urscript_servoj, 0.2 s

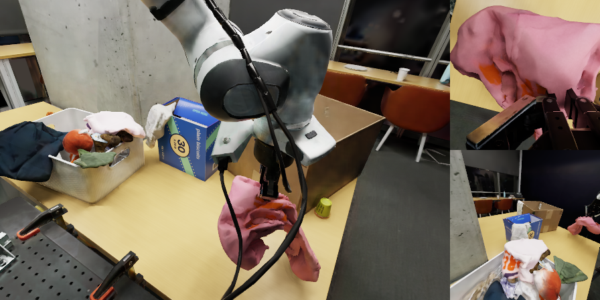R joints -25 25 -6 -111 17 141 22, 571 -313 256, 17 8 -98, 89 41 19, 15. Camera 169 -445 612, 73 43 -52, 54 -84 7
servoj([-0.4425, 0.4322, -0.1020, -1.9325, 0.3024, 2.4621, 0.3785])
rq_move(212)

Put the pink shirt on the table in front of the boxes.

servoj([-0.4292, 0.4800, -0.0750, -1.9957, 0.3261, 2.5729, 0.3742])
rq_move(255)
